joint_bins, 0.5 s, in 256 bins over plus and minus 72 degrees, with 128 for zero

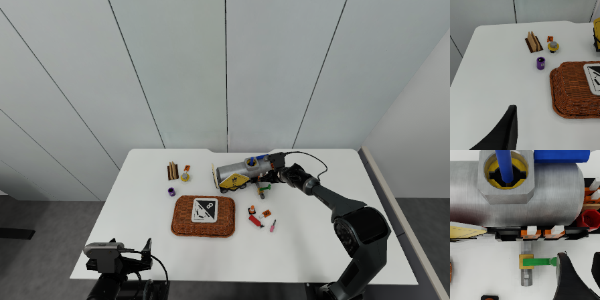R joints 21 104 -69 -21 26 21, 435 -170 173, 54 12 -83, 24 -97 1, 23. L joints 1 1 -31 0 63 1, 110 316 311, 86 4 -52, 2 -100 -5, 100. Camera -60 24 955, 63 2 -77, 1 -100 -2

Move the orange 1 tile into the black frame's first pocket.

128 128 128 128 128 128 60 128 128 128 128 128 128 255
